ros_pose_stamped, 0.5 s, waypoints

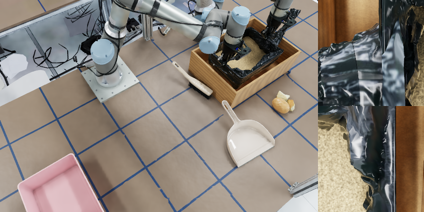R 377 118 143, 0 0 -100, 1 -100 0, 7. L 373 435 144, 0 1 -100, 1 -100 -1, 6. Camera 872 -635 1098, -43 30 -85, 57 82 0
right_pose: {position: {x: 0.3769, y: 0.1182, z: 0.1431}, orientation: {x: -1.000, y: -0.003, z: 0.000, w: 0.000}}
right_gripper: {position: 0.0068}
left_pose: {position: {x: 0.3729, y: 0.4351, z: 0.1445}, orientation: {x: -1.000, y: -0.005, z: -0.001, w: 0.003}}
left_gripper: {position: 0.0064}

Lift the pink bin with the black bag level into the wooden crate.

right_pose: {position: {x: 0.3738, y: 0.1191, z: 0.1141}, orientation: {x: -1.000, y: -0.005, z: 0.001, w: 0.001}}
right_gripper: {position: 0.0001}
left_pose: {position: {x: 0.3716, y: 0.4335, z: 0.1155}, orientation: {x: -1.000, y: -0.004, z: -0.001, w: 0.001}}
left_gripper: {position: 0.0000}
